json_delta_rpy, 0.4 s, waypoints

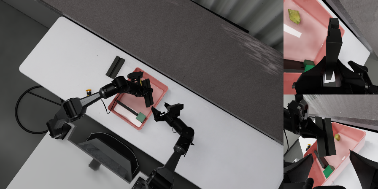R 423 -129 199, 27 82 -50, 69 -53 -49, 85. L 446 -24 192, 30 -45 -84, 42 -73 54, 15. Camera 251 -132 1303, 15 11 -98, 56 -83 0

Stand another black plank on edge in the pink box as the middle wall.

{"right": {"position": {"x": 63.8, "y": -48.1, "z": 4.3}, "rotation": {"roll": -11.4, "pitch": 2.6, "yaw": -27.6}}, "left": {"position": {"x": -27.2, "y": 12.8, "z": -57.3}, "rotation": {"roll": 2.6, "pitch": 27.7, "yaw": 31.5}, "grip": 0.00}}
